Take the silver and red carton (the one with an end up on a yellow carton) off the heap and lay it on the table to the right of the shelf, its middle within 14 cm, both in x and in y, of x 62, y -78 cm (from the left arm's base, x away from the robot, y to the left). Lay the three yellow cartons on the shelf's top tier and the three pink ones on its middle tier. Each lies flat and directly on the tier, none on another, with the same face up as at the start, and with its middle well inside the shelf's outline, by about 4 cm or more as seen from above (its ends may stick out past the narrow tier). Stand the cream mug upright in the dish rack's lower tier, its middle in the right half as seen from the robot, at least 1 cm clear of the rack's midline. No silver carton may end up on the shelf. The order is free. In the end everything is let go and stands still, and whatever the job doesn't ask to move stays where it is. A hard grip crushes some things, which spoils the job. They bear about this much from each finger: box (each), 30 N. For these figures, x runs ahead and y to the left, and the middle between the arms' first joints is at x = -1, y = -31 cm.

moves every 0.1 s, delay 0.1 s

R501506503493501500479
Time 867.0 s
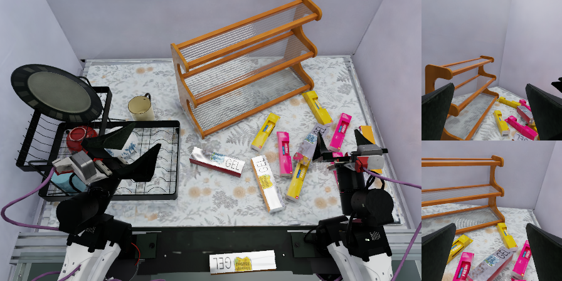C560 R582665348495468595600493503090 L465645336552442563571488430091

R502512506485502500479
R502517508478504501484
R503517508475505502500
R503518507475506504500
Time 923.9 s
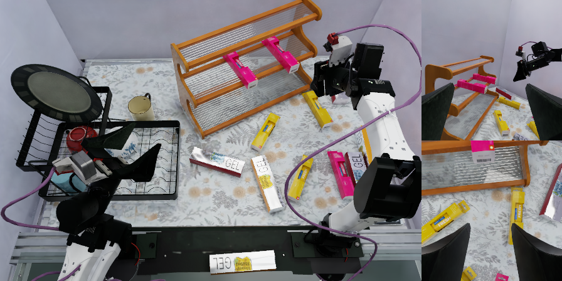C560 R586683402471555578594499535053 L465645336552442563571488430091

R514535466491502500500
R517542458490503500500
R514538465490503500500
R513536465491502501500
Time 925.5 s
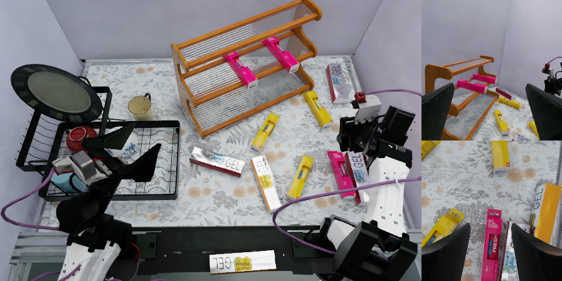C560 R605701362492561579599494515053 L465645336552442563571488430091

R500545460487501506500
R501550454487503507500
R498545458487502507500
R495540464488501508500
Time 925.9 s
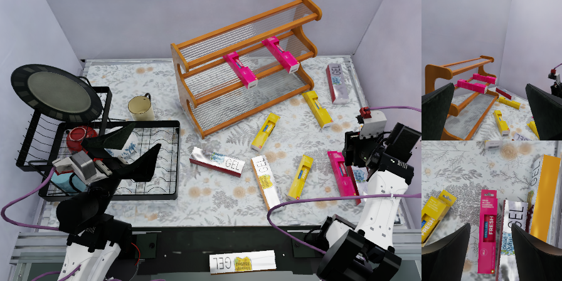C560 R609707353497564577599493510053 L465645336552442563571488430091

R492538469489500508500
R492539469489500509500
R491538471489500509500
R490534475490500510500
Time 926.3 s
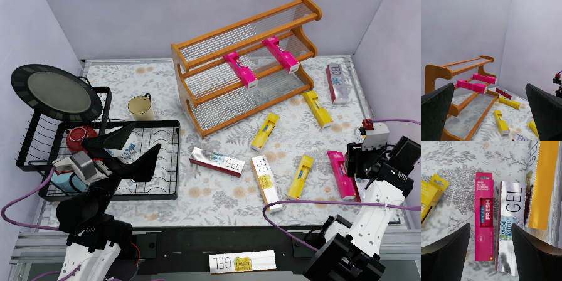C560 R610710348500565576599492507053 L465645336552442563571488430091

R488533478490499510500
R487532480491499510500
R487531480491499510500
R487530481491499511500
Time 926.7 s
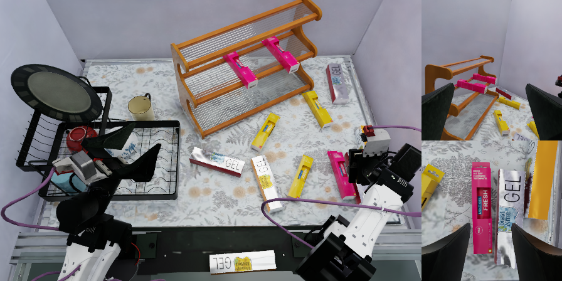C560 R611712344502566575599491506053 L465645336552442563571488430091

R487530481491499511500
R486529484492499511500
R485527486492499511500
R484526488492498511500
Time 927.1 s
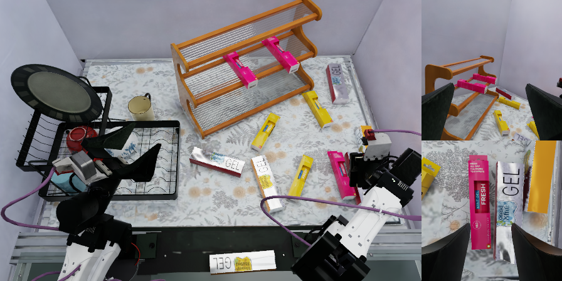C560 R612714342503567574599491504053 L465645336552442563571488430091

R485524489493498511500
R485524489493498511500
R485524489493499511500
R486521490493499510500
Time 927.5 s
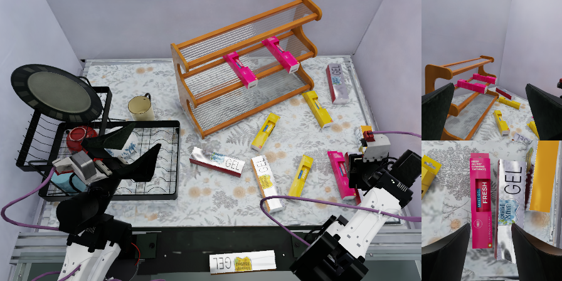C560 R611716341501568573600493505053 L465645336552442563571488430091

R490515494495499508500
R495507497497499504500
R498502500
hold
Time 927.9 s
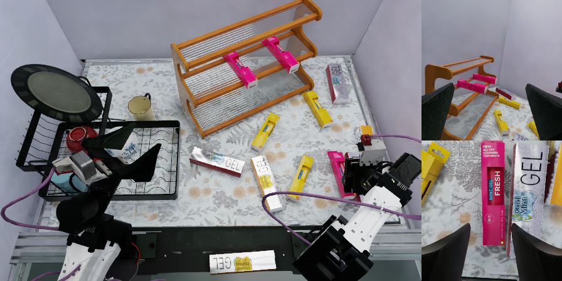C560 R608720339495572569600501506053 L465645336552442563571488430091

R501498501
R501498501
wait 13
R501501502501500500494
R502503504501500500494
R502506507501500500493
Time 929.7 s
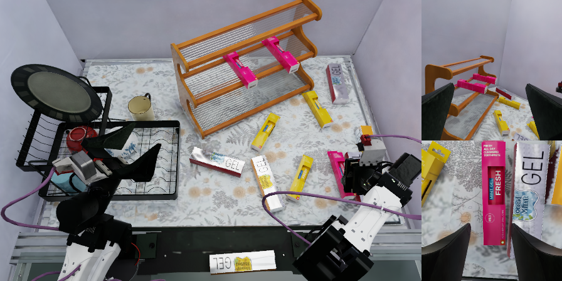C560 R608720339495572570600501506048 L465645336552442563571488430091

R502507508
R500510508500499500500
R500512505
R501513504
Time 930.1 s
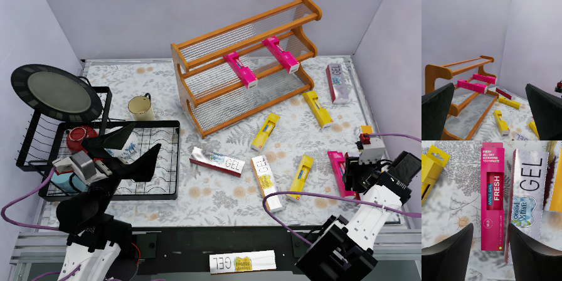C560 R608721341494571570600500509046 L465645336552442563571488430091

R502514502
R502515502
R502515501
R502513501
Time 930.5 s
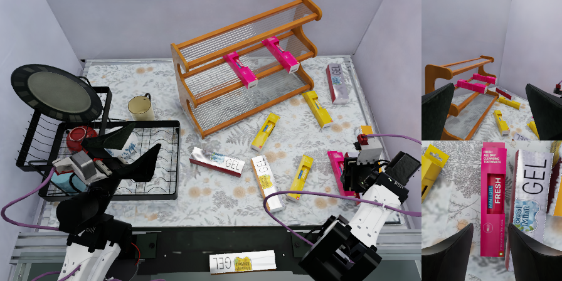C560 R608723342494571570600500509046 L465645336552442563571488430091

R502513501
R502513501
R501515500
R501515499
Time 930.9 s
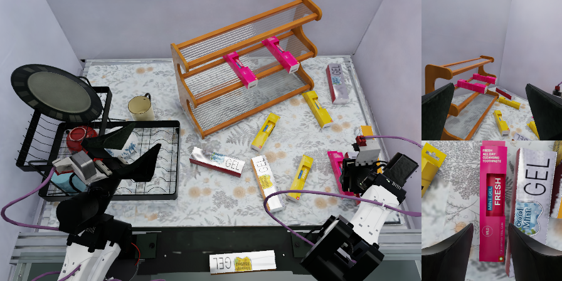C560 R608726342494571571600500509046 L465645336552442563571488430091

R501515499
R502513499
R502513500
R502513500
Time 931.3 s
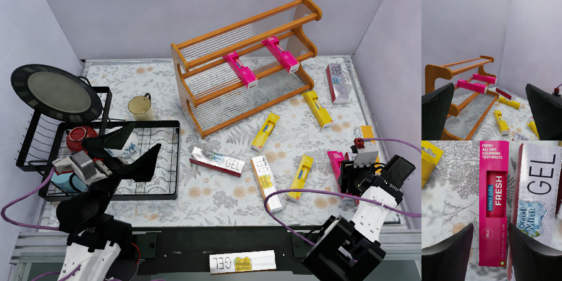C560 R608729342494571570600500509045 L465645336552442563571488430091

R502514499
R502515499
R502513499
R502510499
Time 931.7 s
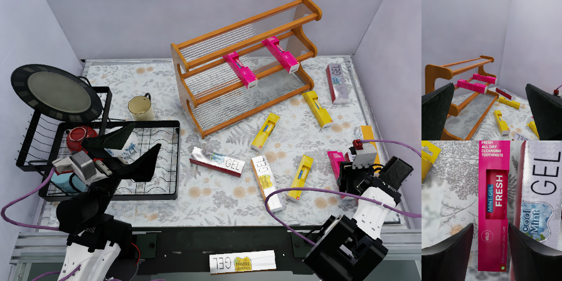C560 R608731342493571571600500509045 L465645336552442563571488430091

R502507498
R502507498
R501506498
R501506498
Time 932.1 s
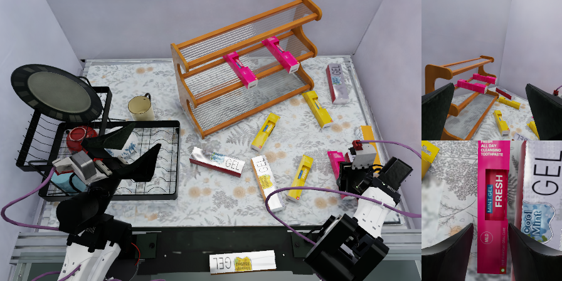C560 R608732343494570571600500509045 L465645336552442563571488430091

R501506498
R501505498
R501504498
R501503497
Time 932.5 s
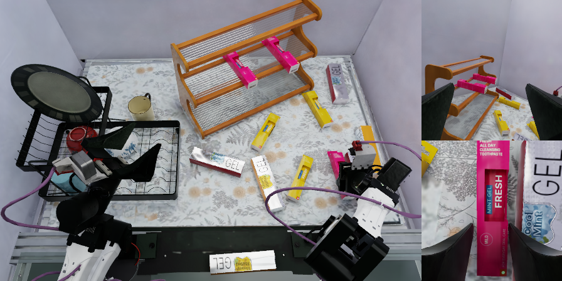C560 R608732343494570571600500508045 L465645336552442563571488430091

R501503497
R500502498
R499501498
hold
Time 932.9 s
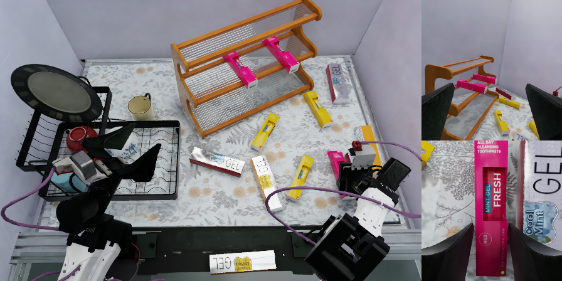C560 R609733342495571570600500507045 L465645336552442563571488430091

hold
hold
R498500500500499501494
R498500500500499501494
R498499500500499501487
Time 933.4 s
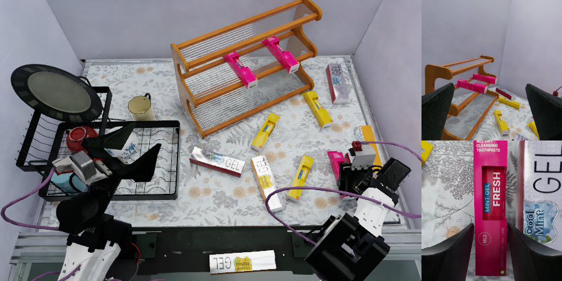C560 R609733342495571570600499507040 L465645336552442563571488430091

R498498500500499501487
R499498501501499501487
R499498501501499501487
R502484504502499499487
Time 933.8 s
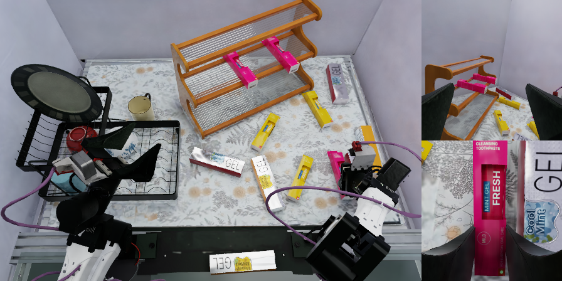C560 R609734342495572569600500507033 L465645336552442563571488430091

R505470507504499497487
R505453507504499498494
R506438509505499497494
R498429520506496496494
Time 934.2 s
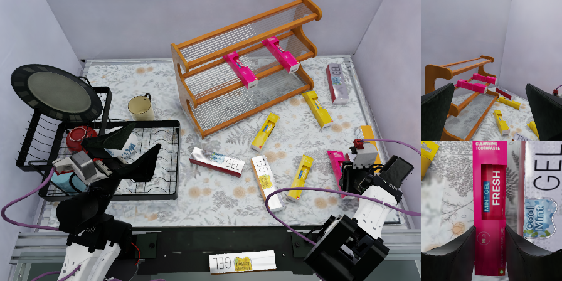C560 R609726342495572569600501507033 L465645336552442563571488430091

R486429528506493498504
R476444533505491500500
R473457534505492502500
R478467534505495502500
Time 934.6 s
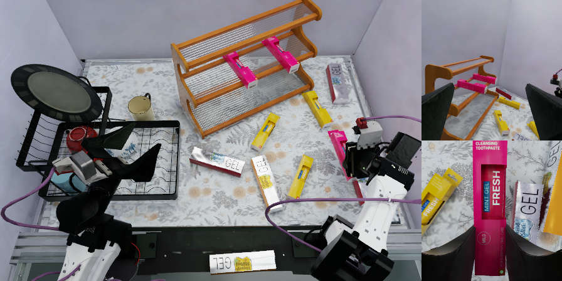C560 R603708351488568572598497519033 L465645336552442563571488430091

R486475528504498501500
R487470532506498500500
R486466537509497499500
R482460544511495498500
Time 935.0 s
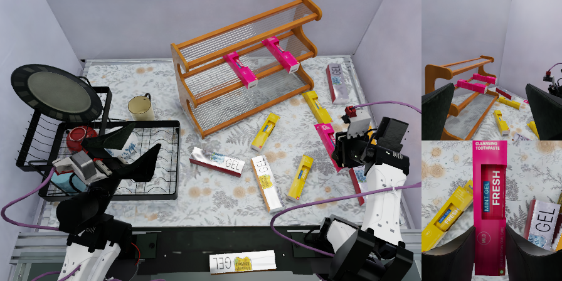C560 R596707356480571568597503525033 L465645336552442563571488430091

R486464540512496498500
R486464541512497498500
R485463543513498499500
R480460549514496499500
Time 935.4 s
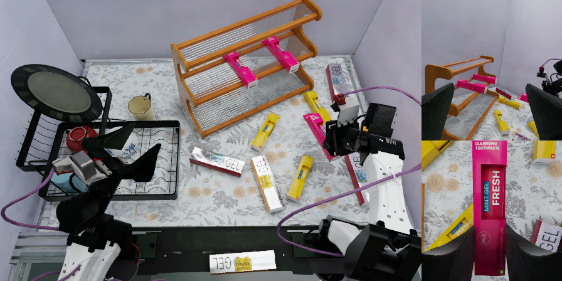C560 R589703363474570566594503533033 L465645336552442563571488430091

R483463544514497499500
R483462543514497500500
R481460543514498500500
R475457548514496501500
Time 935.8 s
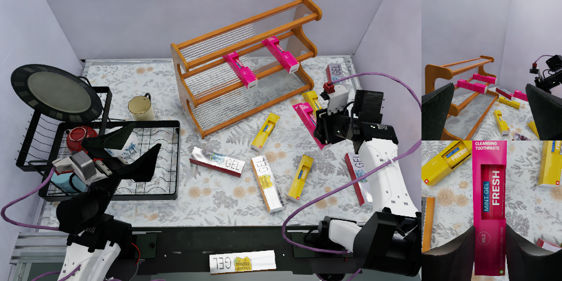C560 R582699371470569566592503539033 L465645336552442563571488430091

R479460543514497501500
R482463545513498501500
R484465547513499501500
R483465551512499501500
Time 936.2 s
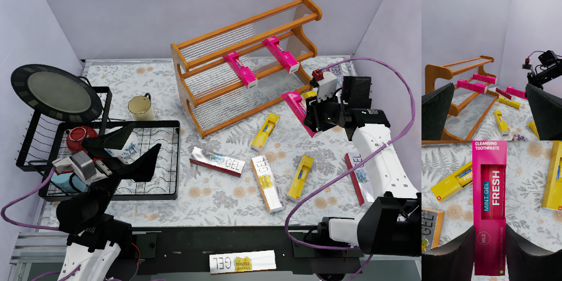C560 R576695380465567565590503544033 L465645336552442563571488430091

R485467544512499501500
R488466539512501501500
R491464535512502501500
R491463534512502501500
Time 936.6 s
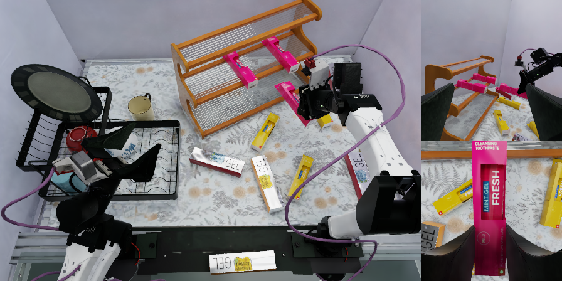C560 R571693388463567565589504546033 L465645336552442563571488430091

R491466532511501501500
R493470527509502501500
R494472524509502501500
R494473521508502501500
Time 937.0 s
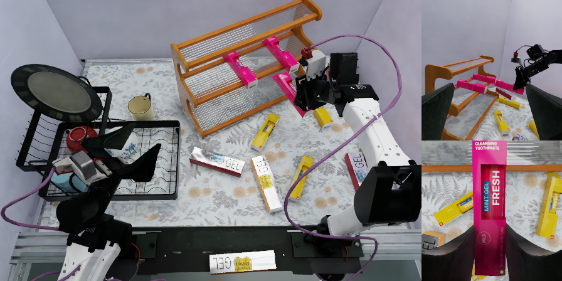C560 R569690394463565566588503547033 L465645336552442563571488430091

R494473519508502501500
R494473520508501501500
R495474519508501501500
R496476516508501501500
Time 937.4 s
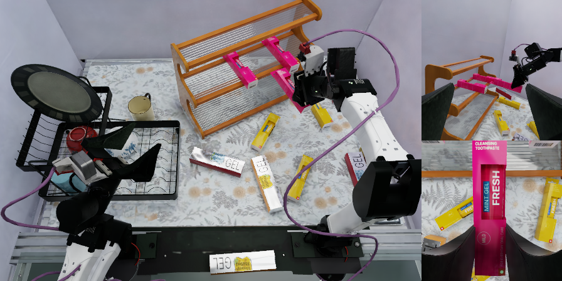C560 R568688397463565566588503547033 L465645336552442563571488430091

R497477513508502501500
R497478512508502501500
R497477512508502501500
R497477512508501501500
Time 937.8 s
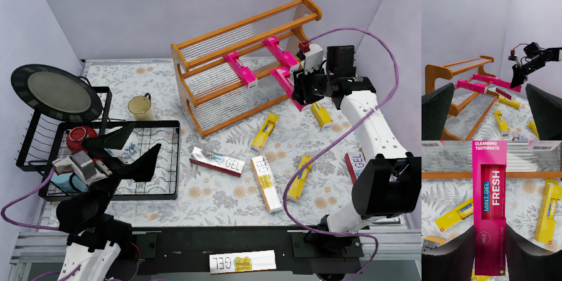C560 R568688397463565566589503546033 L465645336552442563571488430091

R498479511508501501500
R499484509506501501500
R499491507504501501500
R500494504503500500500
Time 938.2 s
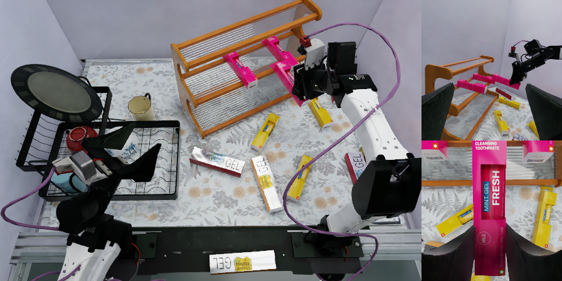C560 R568684399463562569589502545034 L465645336552442563571488430091

R500495503
R500498502
hold
hold
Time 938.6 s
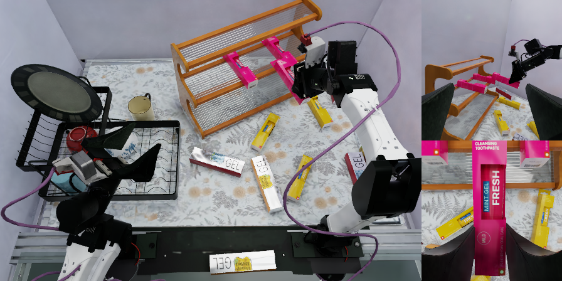C560 R568683400463561571589501545034 L465645336552442563571488430091

hold
hold
R493505512499500499500
R486509524498500498500
R482514534497500498500
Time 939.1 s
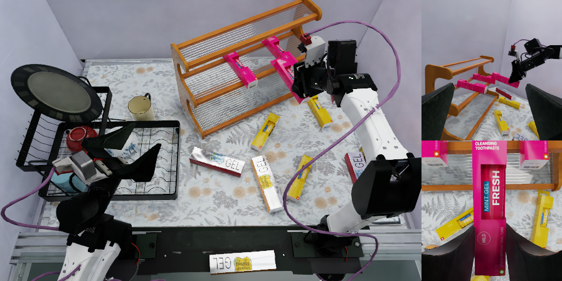C560 R567682401463560571589500546034 L465645336552442563571488430091

R479515538493500497500
R480512537490501496500
R482505531490502495500
R481500523488503495500
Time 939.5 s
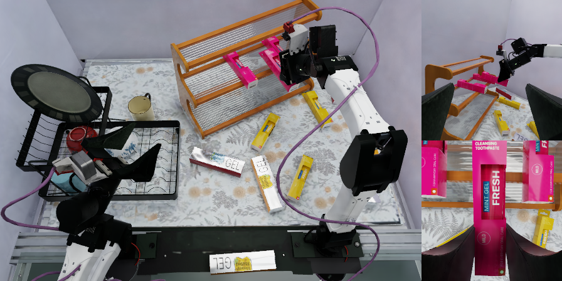C560 R558683418464563569588498548034 L465645336552442563571488430091

R482500515485503495500
R483509516487504497500
R487522514489504498500
R492535506488504499500
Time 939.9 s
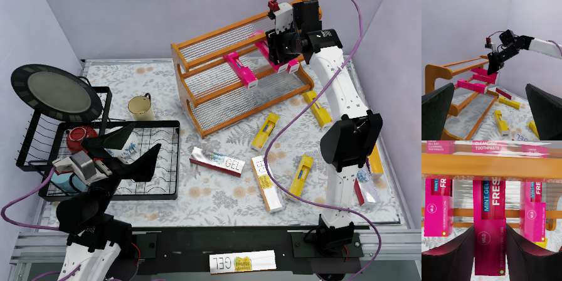C560 R550678429465564568588496548034 L465645336552442563571488430091

R496531505496503503500
R498518507505503507500
R499514506507502507500
R498501505508501506500
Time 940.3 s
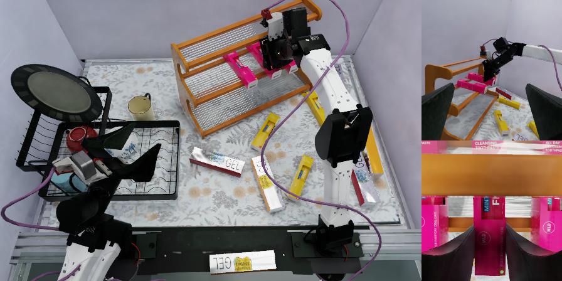C560 R549693429466569564589500546034 L465645336552442563571488430091

R496485507510500506500
R497490504507500504500
R499497498503500503500
R499499497502500503500
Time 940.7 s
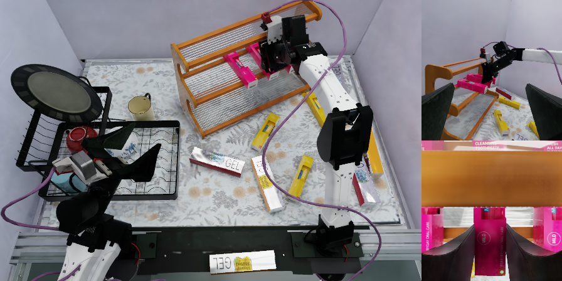C560 R548692433465563570589499546034 L465645336552442563571488430091

R499500496501500503500
R499500495
R500500494
R500501493
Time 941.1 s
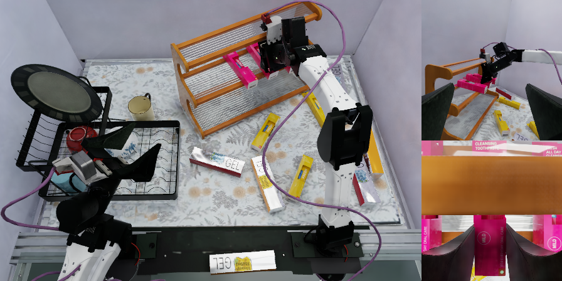C560 R548692434464561571589498546034 L465645336552442563571488430091

R501501492
R501501492
R501501491
R501501491
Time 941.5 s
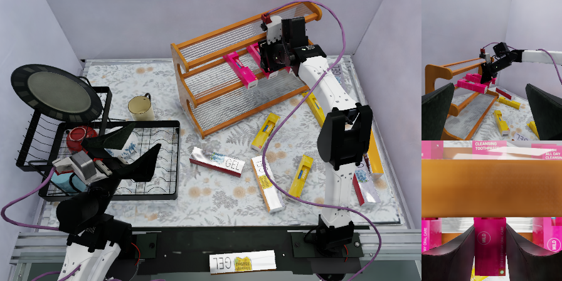C560 R548692434464560571589498546034 L465645336552442563571488430091

R500501491
R500501493
R501501495
R501500497
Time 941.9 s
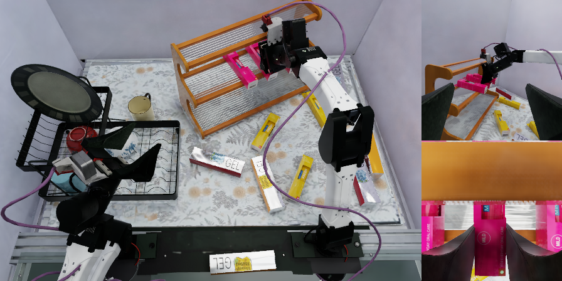C560 R547692433463560571589500546034 L465645336552442563571488430091

R502500497
R502500498
R502500498
R502500499
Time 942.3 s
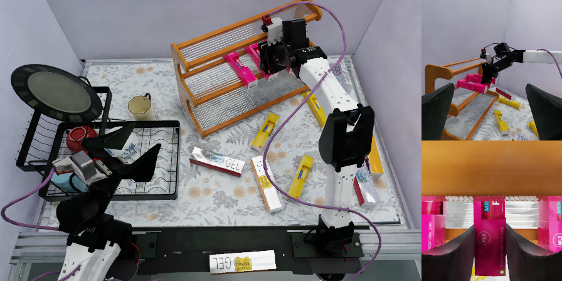C560 R547692432463561570589501547034 L465645336552442563571488430091

hold
hold
hold
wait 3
R501499501501501500522
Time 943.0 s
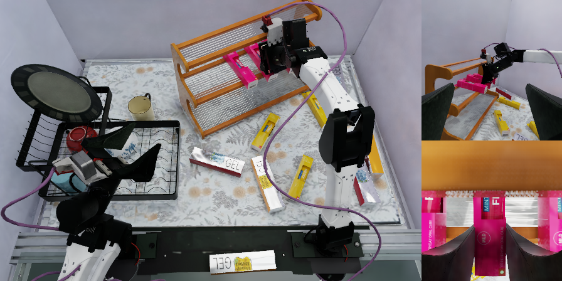C560 R547692432463561570589501546034 L465645336552442563571488430091

R501499501501501500522
R501499501501501500519
hold
R506493490
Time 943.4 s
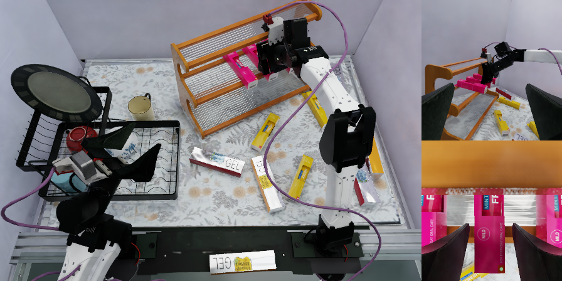C560 R548691432463560571589501546055 L465645336552442563571488430091

R511483479
R516477468
R519471462501502500500
R517477460500503499500
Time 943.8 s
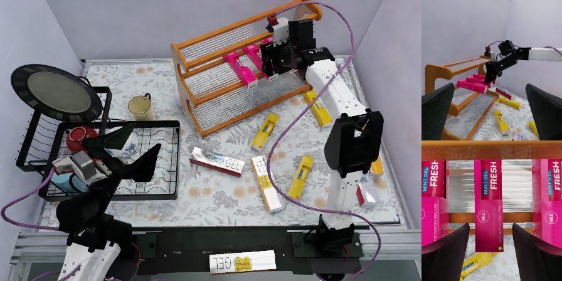C560 R552685425464559572590500545055 L465645336552442563571488430091

R513493457498507499500
R509508456496511499500
R508518456495515499500
R505518461497517499500
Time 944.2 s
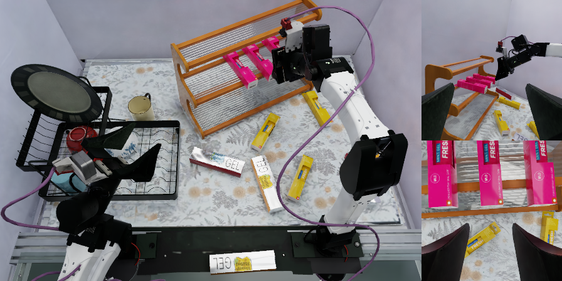C560 R557682409470561574593501537055 L465645336552442563571488430091

R502515464500518500500
R502516465501519500500
R504518465501520500500
R505518467502520499500
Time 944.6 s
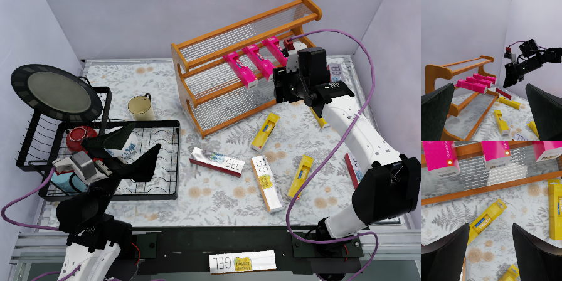C560 R557687394481562576597501523055 L465645336552442563571488430091

R507519467502520499500
R508521467502521499500
R509522467501521499500
R510523466501521499500
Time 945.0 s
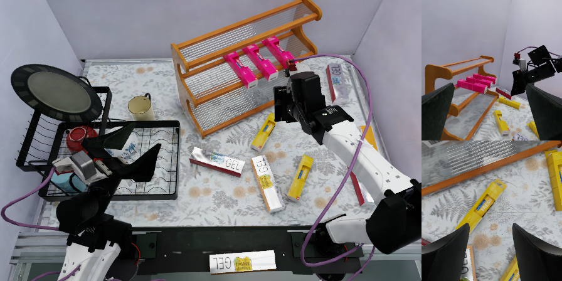C560 R558692381493561579600501508055 L465645336552442563571488430091

R511525466501521499500
R513527465501521498500
R515528464501521497500
R517529464500521497500
